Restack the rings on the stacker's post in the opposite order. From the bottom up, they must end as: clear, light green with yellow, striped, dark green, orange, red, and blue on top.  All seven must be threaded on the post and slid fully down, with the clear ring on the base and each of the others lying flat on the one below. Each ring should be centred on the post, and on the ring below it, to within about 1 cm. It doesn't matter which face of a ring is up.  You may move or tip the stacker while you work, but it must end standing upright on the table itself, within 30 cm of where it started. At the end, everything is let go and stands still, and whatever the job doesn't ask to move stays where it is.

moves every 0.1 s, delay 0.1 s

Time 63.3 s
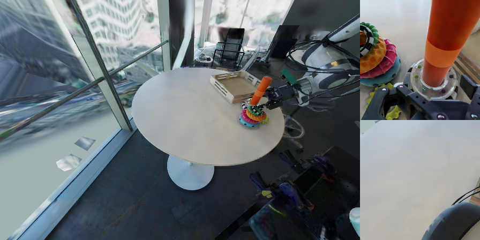C546 R607607389421559516519500598088e640475306

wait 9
R508496498
R515491496
R523487495
R528483493
R529479488500500501500
R528477484499501502500
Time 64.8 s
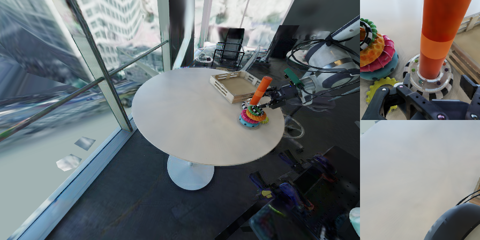C546 R612606390422560517521499598088e641474306

R524481469499503503500
R521486456499505504500
R515489456500504504500
R511493453501505503500
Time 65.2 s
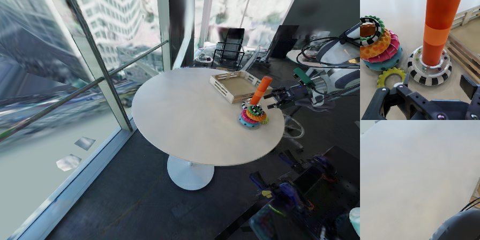C546 R620604384423561519526501597088e643470302

R507495456503505503500
R506497457503505502500
R506497461504504501500
R506495470504503501500
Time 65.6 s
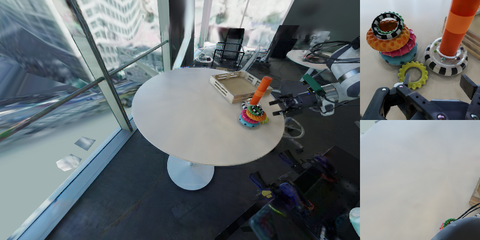C546 R621606373423560523531503595088e645467298

R505495477504503501500
R503496483504503501500
R503498486504503500500
R502499487504503500500
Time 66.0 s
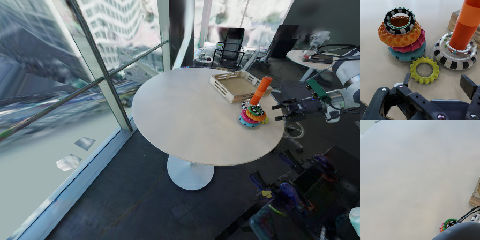C546 R621607367424559526534503594088e645465295

R501499488504502500500
R500499489503502500500
R500499489503502500500
R499498491503502500500
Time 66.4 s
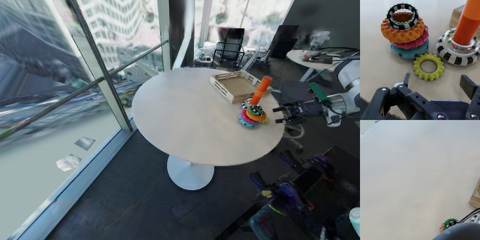C546 R622609364424559528537503593088e645465295

R499497493504501500500
R499495495504500500500
R499494496503499500500
R499494497503499500500
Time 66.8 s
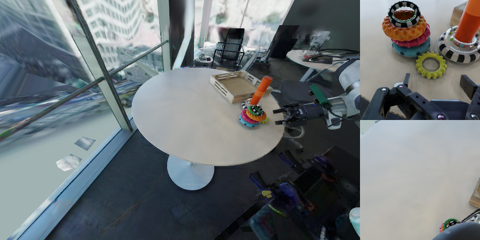C546 R622610363425559530538503592088e645465295

R499494497503499500500
R499494497503499500500
R500494497503499500500
R500494497503499500500
R500494497
R500494498
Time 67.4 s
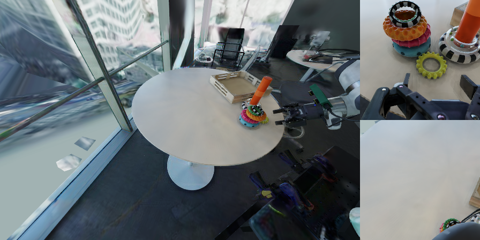C546 R622610363425559529538502592088e645465295

R500494498
R500495498
R500496498
R501496499
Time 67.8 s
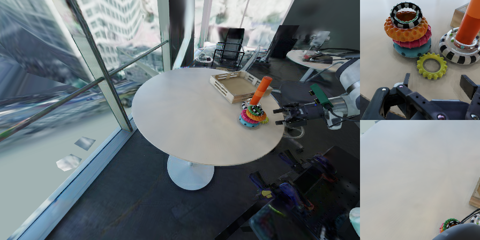C546 R621609362424558530538502593088e646465294

R501497499
R501497499
R501497499
R501497499
R501497499
R501497499
R501497500
R501498500
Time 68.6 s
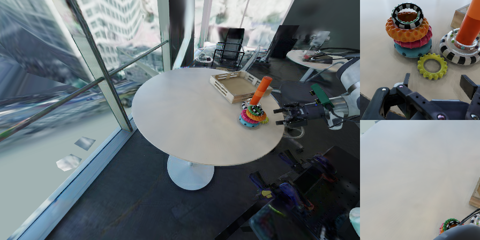C546 R621609362424558530537501593088e646464294

hold
hold
hold
hold
R492506504500500500487
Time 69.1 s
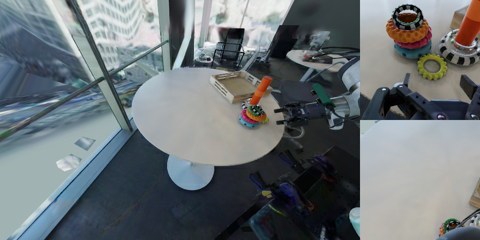C546 R622608362424558530538500593088e646464293

R485511507500500500487
R485512507500500500490
R485515508
R487517509
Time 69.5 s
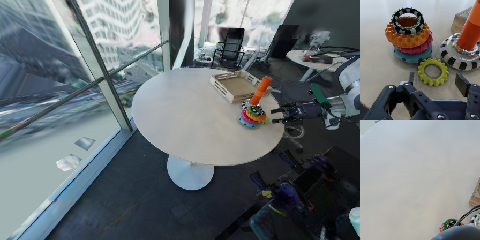C546 R618608363424557532538500592075e645464294

R488517510
R488517510
R489516510
R490515510
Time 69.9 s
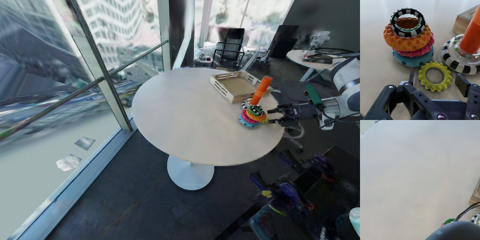C546 R615610364424556532539500592075e644465295

R490514510
R490514510
R490513509
R492513508
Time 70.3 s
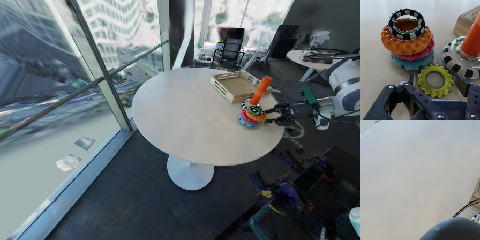C546 R612610365424556532539500592075e643466296

R494512507
R497512506
R498512506
R498511506
